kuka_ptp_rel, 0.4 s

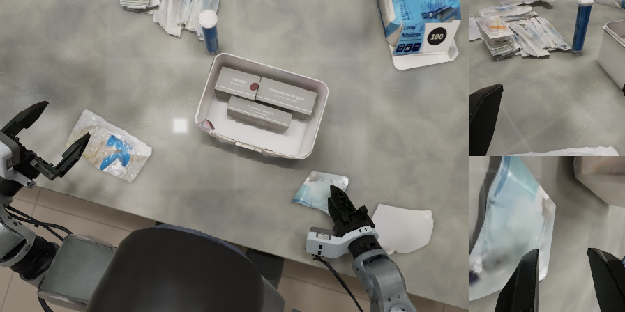R joints 26 -49 -11 -27 -42 -26 26, 187 -186 53, 60 45 -66, 61 26 74, 31. L joints 11 18 79 -41 -23 51 -82, 158 288 172, 91 -32 -25, -32 -95 3, 82. Camera 157 4 695, 7 2 -100, 31 -95 0

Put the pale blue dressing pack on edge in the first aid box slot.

R: PTP_REL {A1 -3.06, A2 -2.93, A3 0.95, A4 6.72, A5 -8.79, A6 -8.85, A7 -10.78}
R: GRIP(30.3)
